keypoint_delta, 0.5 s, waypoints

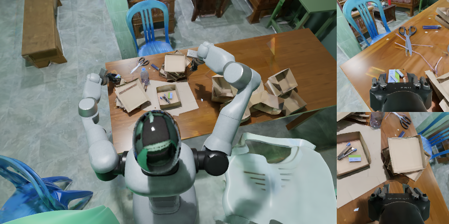R 161 1033 877, -17 90 40, 18 -37 91, 38. L -394 1241 959, 34 67 65, 83 10 -54, 61. Camera 1254, 0 89 46, 100 0 0

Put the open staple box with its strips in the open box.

R500500500499502496501498504 L498499502504500499496499503
